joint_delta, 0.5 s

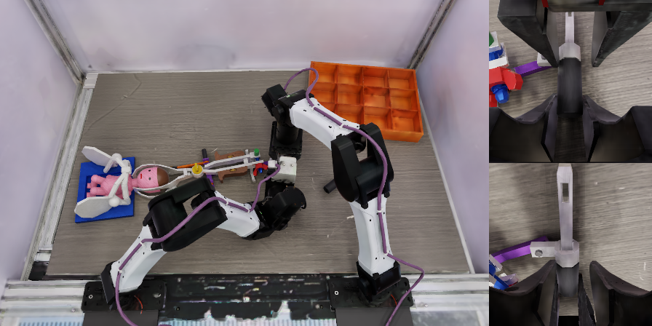R joints 27 126 99 -58 6 35, 371 -114 35, 14 -3 -99, -14 -99 1, 36. L joints -66 130 67 36 -55 -22, 322 -101 23, 95 -14 -27, -15 -99 0, 24. Camera -162 -9 962, 49 1 -87, -1 -100 -2

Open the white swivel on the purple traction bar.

R500504507515505505491 L496498498501493501496
